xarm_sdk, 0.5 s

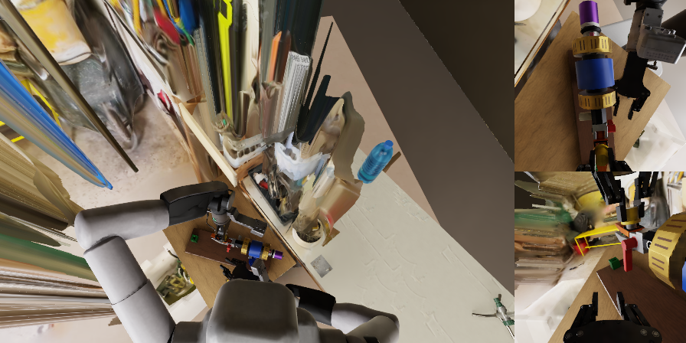R 256 133 25, 46 88 -13, 82 -48 -33, 28. L 336 140 129, -15 3 -99, -95 27 15, 19. Camera 37 12 1202, 47 2 -88, 5 -100 1
right.set_servo_cartesian([256.5, 133.1, 25.2, -111.4, -69.4, -7.5])
right.set_gripper_position(334)
left.set_servo_cartesian([336.0, 140.4, 129.2, 171.3, -0.8, -105.7])
left.set_gripper_position(225)

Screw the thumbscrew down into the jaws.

right.set_servo_cartesian([256.5, 133.1, 25.2, -111.0, -69.4, -7.8])
right.set_gripper_position(332)
left.set_servo_cartesian([335.7, 142.0, 128.6, 172.1, -4.0, -127.3])
left.set_gripper_position(0)
